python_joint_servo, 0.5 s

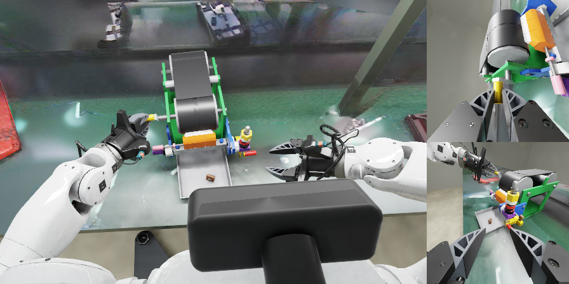R joints -11 -14 -34 -108 56 -14 20, 352 -133 167, 33 81 -48, 93 -37 0, 48. L joints 100 -39 -74 -108 35 -1 -9, 486 205 199, 84 -43 -33, -38 -4 -92, 18. Camera 11 48 872, 50 -3 -87, -5 -100 0
right.servo_j([-0.197, -0.250, -0.601, -1.889, 0.972, -0.243, 0.344])
right.gripper.move(0.048)
left.servo_j([1.743, -0.681, -1.291, -1.883, 0.603, -0.017, -0.164])
left.gripper.move(0.018)

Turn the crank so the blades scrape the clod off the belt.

right.gripper.move(0.049)
left.servo_j([1.799, -0.682, -1.284, -1.885, 0.630, -0.014, -0.112])
left.gripper.move(0.000)
